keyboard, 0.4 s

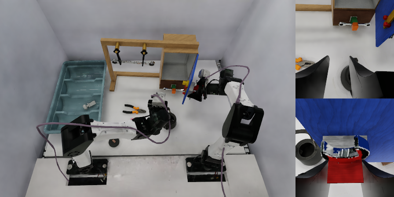R 243 758 517, -89 34 30, 32 0 95, 46. L 71 753 433, 19 24 95, 98 -12 -16, 38. Camera 942, 1 85 53, 100 -1 0

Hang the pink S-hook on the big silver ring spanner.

R> a26 r1 w9 e11 x45 L> a27 f15 w4 k16 q1 j2 z2
